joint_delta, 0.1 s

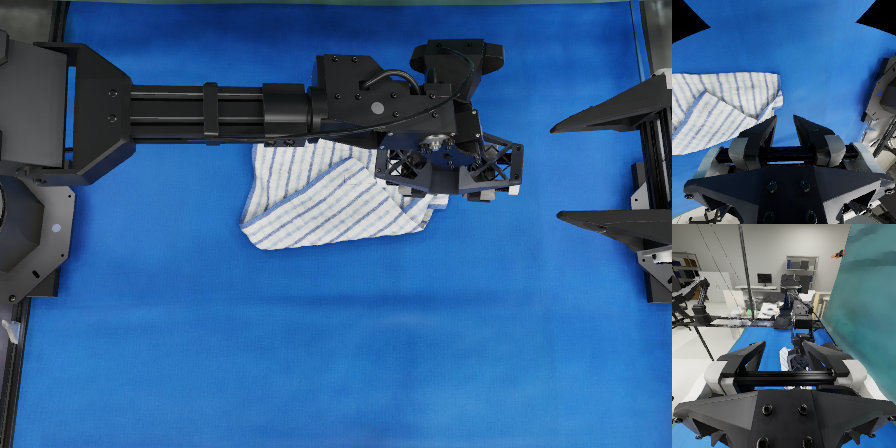R joints 1 -53 70 -2 -15 -1, -4 -181 280, -2 100 -4, 100 2 4, 66. L joints 4 41 -31 -2 60 -78, 39 -121 80, -1 -23 -97, -12 -97 23, 29. Camera -134 7 675, 21 1 -98, 1 -100 -1

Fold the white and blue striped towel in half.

L505519442504543472499
